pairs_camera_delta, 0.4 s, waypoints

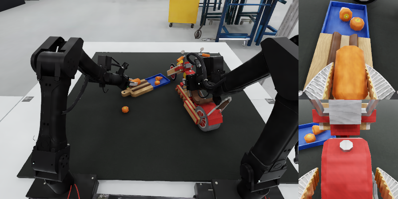R 200 -94 755, -18 -22 96, 97 -18 14, 62. L -87 -93 868, 74 4 67, 59 44 -68, 34. Camera 566, -1 -75 -66

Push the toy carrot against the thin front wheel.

R: position x=-2 y=+1 z=-1 rotation rx=-0.6 ry=-0.5 rz=-0.1 grip=-1 | L: position x=-12 y=+6 z=-44 rotation rx=-31.3 ry=-8.8 rz=-13.2 grip=-33
